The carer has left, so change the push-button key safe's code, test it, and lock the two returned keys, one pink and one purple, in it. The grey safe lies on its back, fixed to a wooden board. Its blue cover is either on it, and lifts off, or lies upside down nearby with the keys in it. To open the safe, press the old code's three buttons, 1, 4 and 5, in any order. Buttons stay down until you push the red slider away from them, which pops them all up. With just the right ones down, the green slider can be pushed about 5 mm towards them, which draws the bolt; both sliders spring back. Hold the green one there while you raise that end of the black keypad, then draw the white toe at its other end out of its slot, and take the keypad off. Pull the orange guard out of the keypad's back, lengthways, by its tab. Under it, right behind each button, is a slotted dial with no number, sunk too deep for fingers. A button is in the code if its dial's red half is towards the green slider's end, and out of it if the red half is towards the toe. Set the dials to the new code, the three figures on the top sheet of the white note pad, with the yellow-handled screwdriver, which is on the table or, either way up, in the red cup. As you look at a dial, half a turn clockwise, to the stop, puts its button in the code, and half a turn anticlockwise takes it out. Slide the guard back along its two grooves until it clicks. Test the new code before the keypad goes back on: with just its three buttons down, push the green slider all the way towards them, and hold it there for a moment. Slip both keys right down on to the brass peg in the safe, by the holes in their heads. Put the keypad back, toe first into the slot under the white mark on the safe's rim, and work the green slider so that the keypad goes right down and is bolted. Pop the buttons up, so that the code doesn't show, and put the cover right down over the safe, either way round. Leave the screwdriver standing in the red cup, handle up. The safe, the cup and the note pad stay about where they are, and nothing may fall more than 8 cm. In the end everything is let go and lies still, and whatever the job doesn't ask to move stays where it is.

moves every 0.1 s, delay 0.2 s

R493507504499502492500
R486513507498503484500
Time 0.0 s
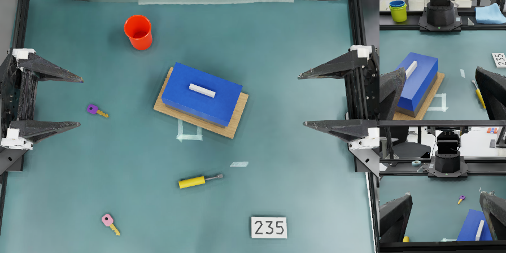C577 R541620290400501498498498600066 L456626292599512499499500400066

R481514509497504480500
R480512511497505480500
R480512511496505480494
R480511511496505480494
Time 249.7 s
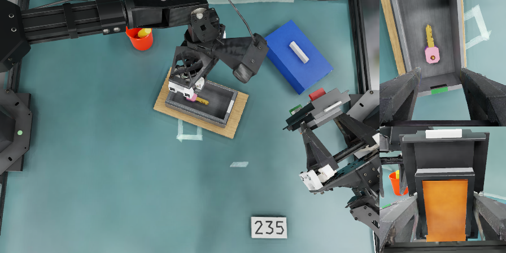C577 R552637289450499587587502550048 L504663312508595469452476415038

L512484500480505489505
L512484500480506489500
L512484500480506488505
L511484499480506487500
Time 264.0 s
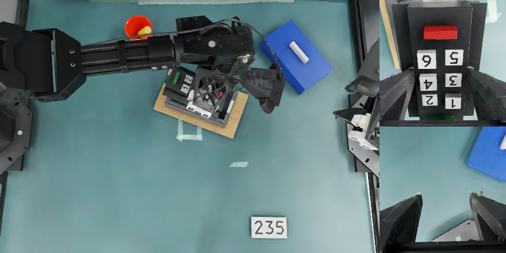C577 R567646297462588528548492588045 L501668310471596497467487406048

L501495503503501498490
L501493503503501498490
L500493502502501498490
L500492502502501498490
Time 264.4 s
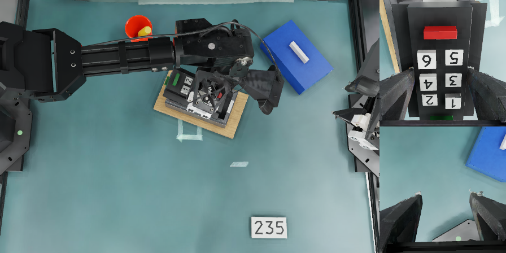C577 R567646297462588528548492588045 L501670310471596497468488406048

L501491502502501498490
L501490502502501498490
L501490503503500498490
L501490502502500498490
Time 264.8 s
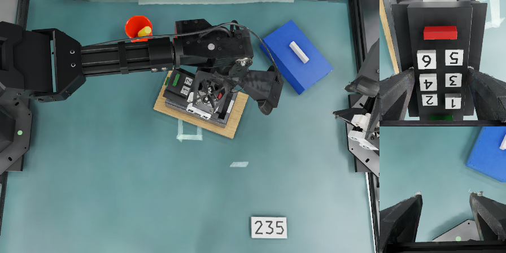C577 R567646297462588528548492588045 L501670310471596497468488406048

L501493501
L501496500
L501498500
hold
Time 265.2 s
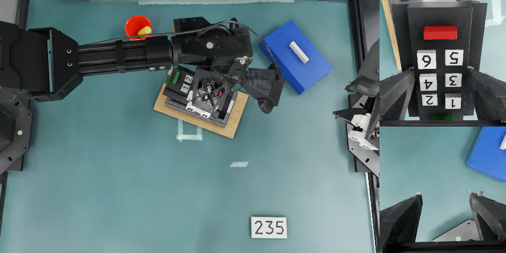C577 R567646297462588528548492588045 L501668311473596499467490406048

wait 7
L500503500
L500507500500501501490
L501508500
L500508500
L499508500
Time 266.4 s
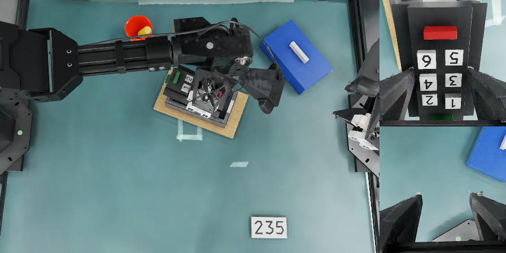C577 R567646297462588528548492588045 L502668310473596499467490406048

L500508500
L499508500
L499507500
L499508500
L499507500
L499507500
L499506500
L499505500
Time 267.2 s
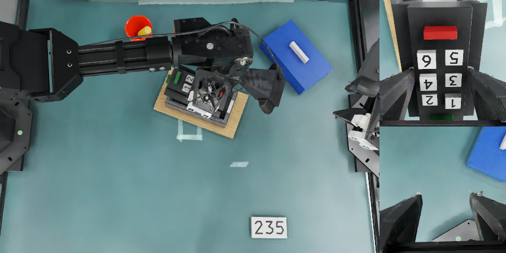C577 R567646297462588528548492588045 L502668311473596500467491406048

L499502500
hold
hold
L501501503501501500490
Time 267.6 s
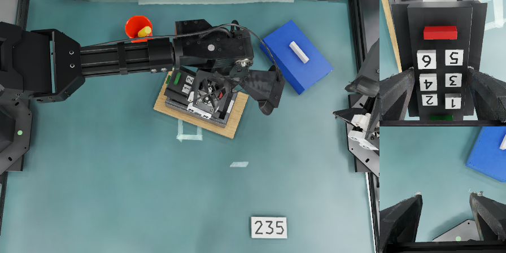C577 R567646297462588528548492588045 L502669310473596500466490406048

L502502506502501499490
L502501505
L502500503
hold
hold
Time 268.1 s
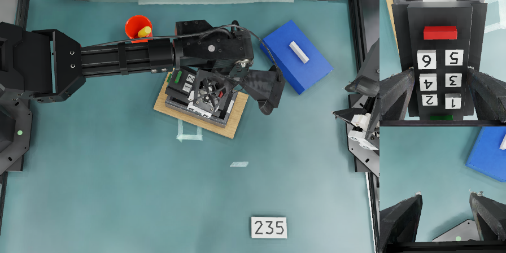C577 R567646297462588528548492588045 L503670312473596501465492407048

hold
L501502501502500500490
L502504500503501500490
L502506500503501500490
L502506499503501500490
L501505499
L500503500
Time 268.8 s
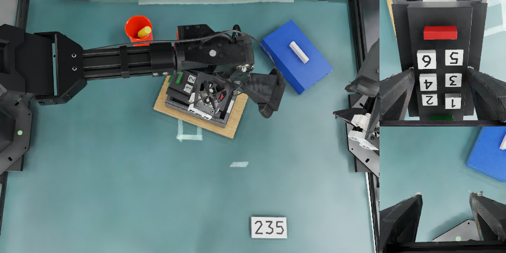C577 R567646297462588528548492588045 L503671311473596504464494407048

L499502500
hold
hold
hold
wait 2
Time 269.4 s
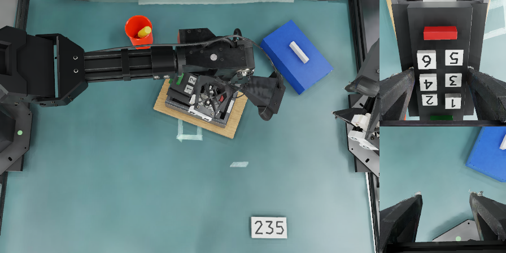C577 R567646297462588528548492588045 L503672311473596506463495407048

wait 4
L501500500
L502500499
L504501498499500498490
L506502498
L507502497499500497490
L507502497499500496490
L507501498499500497490
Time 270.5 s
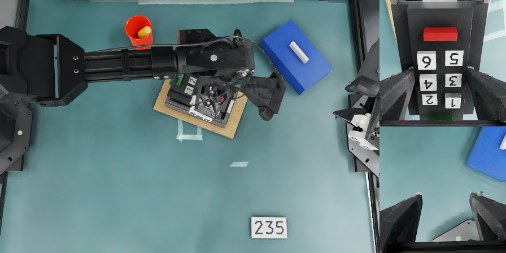C577 R567646297462588528548492588045 L504673311474596505464495407048

L504501499
L503500499
L503500499
L503500499
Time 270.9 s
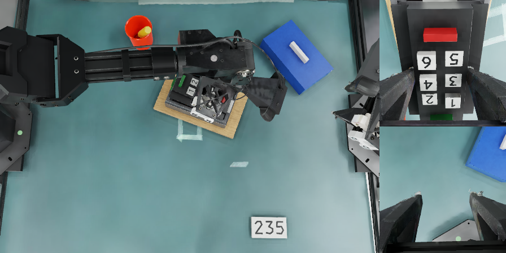C577 R567646297462588528548492588045 L505673311476597505464496407048

L503500499
L502500499
L503500499
L502500499
L502501499499501497490
L501503499499501495490
L501502500498500494490
L501501499498500493490
L502500499498500493490
L501498499498500492490
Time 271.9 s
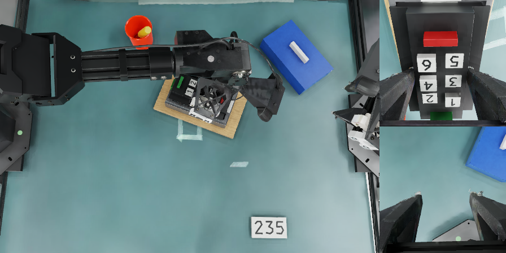C577 R567646297462588528548492588045 L504675311479598504464496407048

L499497501499500493490
L499498500499500493490
L498498500499501496490
L498497501
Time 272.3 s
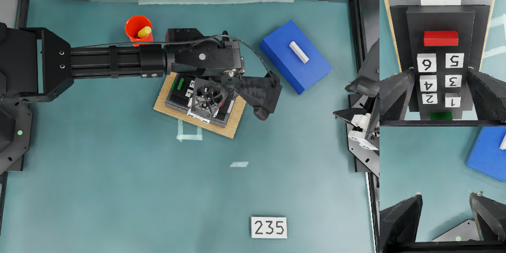C577 R567646297462588528548492588045 L505676310486599503464498407048

L499497501
L499497501
L499497501
L499498500
L499497500
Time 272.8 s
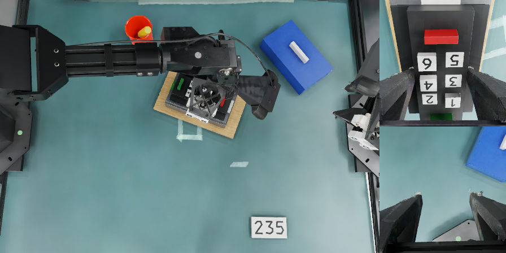C577 R567646297462588528548492588045 L505676310488599502464498407048

L499498500
L499498500
hold
L499498500
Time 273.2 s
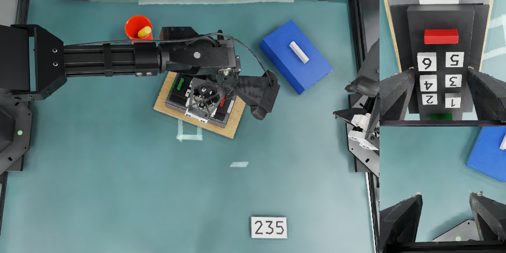C577 R567646297462588528548492588045 L505676310489599502463498407048

hold
hold
hold
L501498501
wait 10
L500500501500500500514
L500499500500500500511
L500499501500500499509
L501501500
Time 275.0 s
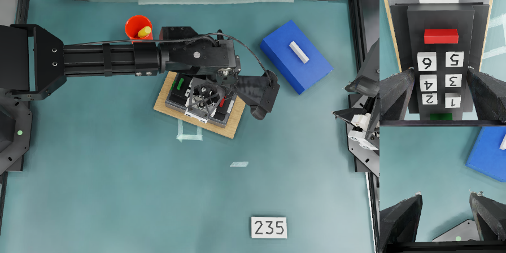C577 R567646297462588528548492588045 L504675310488599502463498407057

L501503500
L499504500
L498504500
L499504500
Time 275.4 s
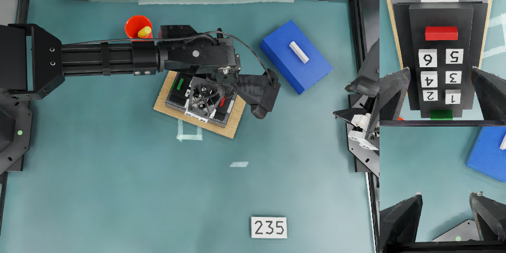C577 R567646297462588528548492588045 L505675310490599502463498407057

L499491500500500499500
L499478500500500497500
L492474503500499495485
L485477506499499494485
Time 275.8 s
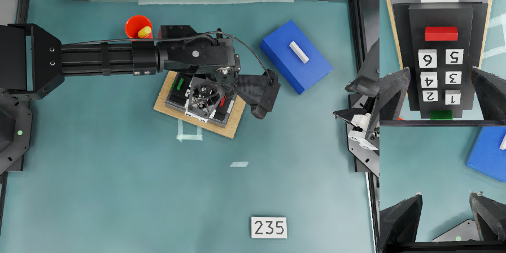C577 R567646297462588528548492588045 L505674310490599502463499407057

L479483510498499494474
L476488513498499494481
L476493514498498496477
L476497513498498497486
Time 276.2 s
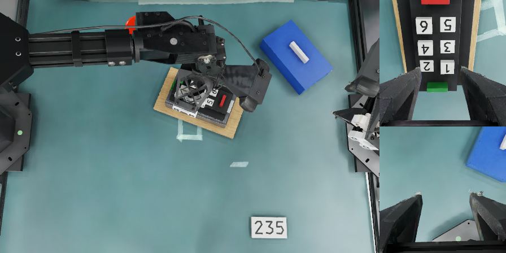C577 R567646297462588528547492588045 L499666312498600501463500407027

L476501512499499499486
L478504511500499500492
L485504508
L491508505500500501496
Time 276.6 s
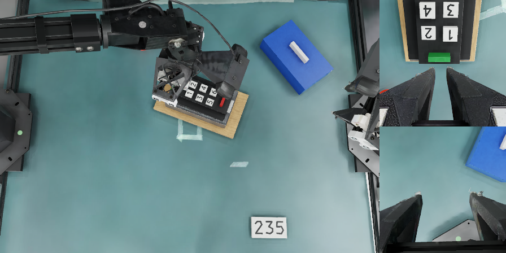C577 R567646297462588528547492588045 L492664315501600500464500407007

L494511504
L495512504
L497511505
L498511504
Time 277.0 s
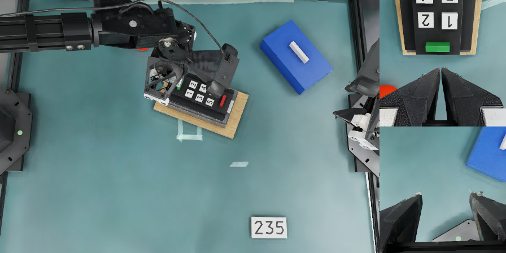C577 R567646297462588528547492588045 L488667316500600500463500407000

L498512504
L498513504
L498513503
L499511503
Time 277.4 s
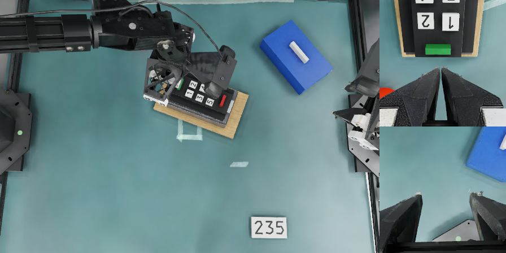C577 R567646297462588528547492588045 L488669316501600500463500407000

L498509503
L498509503
L498509503
L498509503
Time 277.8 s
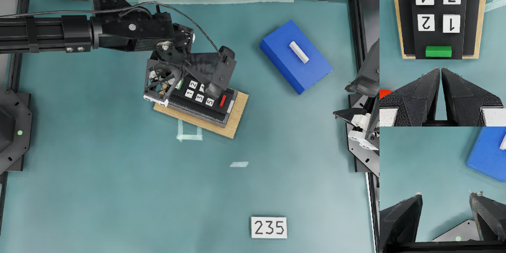C577 R567646297462588528547492588045 L488669316502600500463501407000

L498508502
L499506501
L499504501
L499502500
hold
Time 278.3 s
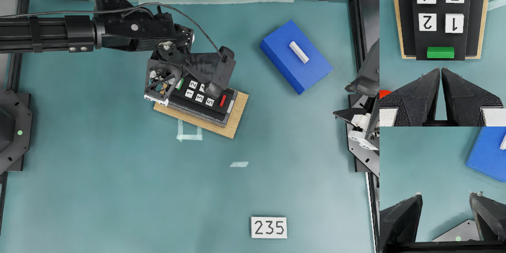C577 R567646297462588528547492588045 L488671317500600500464500407000

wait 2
L503500499499499498500
L506501497498499497500
L507502497498499497500
L507502496498499497500
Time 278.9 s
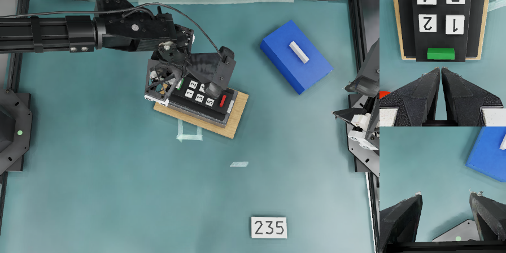C577 R567646297462588528547492588045 L488671317501600499464500407000

L508501496498499496500
L508500497498499496500
L508500497498499496500
L505501498
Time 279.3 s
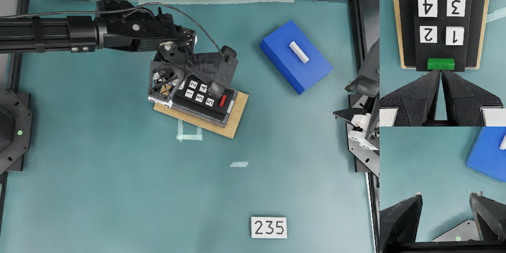C577 R567646297462588528547492588045 L491672316505600497465499406000

L504500498
L502500497
L501500498
L501500498
